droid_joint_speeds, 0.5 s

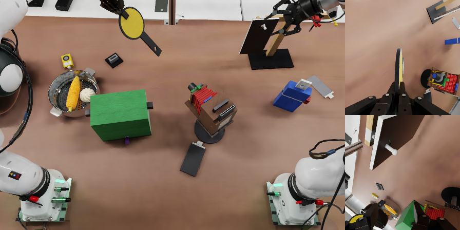R joints 0 2 -4 -109 46 107 29, 585 -395 383, 8 67 -73, -74 -46 -50, 62. L joints -20 20 4 -81 -38 101 18, 613 194 396, -12 -58 -81, -39 -72 57, 7. Camera -151 -7 1105, 42 0 -91, 2 -100 1

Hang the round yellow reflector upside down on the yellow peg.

[0.04, -0.02, 0.04, -0.13, 0.26, -0.01, 0.25, 0.31, -0.01, -0.21, -0.08, -0.34, -0.38, 0.21, -0.07, 1.00]
